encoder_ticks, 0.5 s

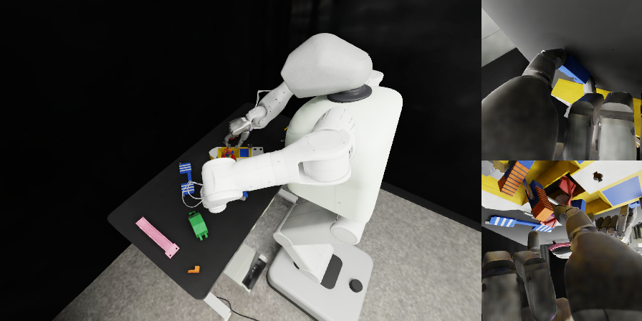R joints 96 -31 -42 78 -94 -35 2, 481 -43 112, 16 40 -90, -79 -49 -36, 34, tips -48 -74 198, -45 -118 199, -24 -79 96, -4 -83 91, 16 -88 80. L joints 85 -36 -52 72 -83 -31 38, 296 132 11, -40 -34 -85, 66 -75 -1, 37, tips -46 72 198, -46 119 198, -25 76 100, -5 79 94, 14 83 85. Camera -22 656 935, 36 -57 -74, -84 -54 0
3135,1694,1566,2932,984,1648,2070,34,-48,-74,198,-45,-118,199,-24,-79,96,-4,-83,91,16,-88,80,3020,1643,1455,2866,1104,1700,2481,37,-46,72,198,-46,119,198,-25,76,100,-5,79,94,14,83,85

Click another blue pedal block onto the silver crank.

3135,1694,1566,2932,984,1648,2070,37,-48,-74,198,-45,-117,199,-24,-79,96,-4,-83,91,16,-88,80,3046,1628,1449,2900,1096,1707,2470,22,-46,72,198,-46,119,198,-25,76,100,-5,79,94,14,83,85
